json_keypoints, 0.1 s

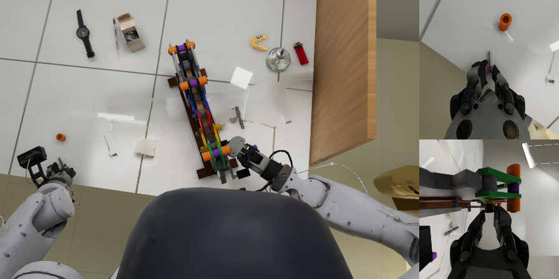R 355 -21 161, 44 90 -2, 2 1 100, 18. L 250 481 20, 48 32 -81, 57 -82 1, 9. Camera 177 14 1030, 21 2 -98, 11 -99 0
{"right": {"points": [302.4, -128.3, 163.2, 355.0, -20.9, 141.8, 355.9, -20.5, 179.9]}, "left": {"points": [191.6, 442.1, 117.8, 258.0, 469.1, 20.5, 241.5, 493.0, 20.2]}}

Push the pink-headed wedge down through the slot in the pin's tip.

{"right": {"points": [302.3, -128.2, 163.3, 355.0, -20.7, 150.9, 355.5, -20.5, 170.9]}, "left": {"points": [195.0, 444.5, 146.6, 257.5, 472.4, 47.4, 244.3, 490.4, 46.7]}}
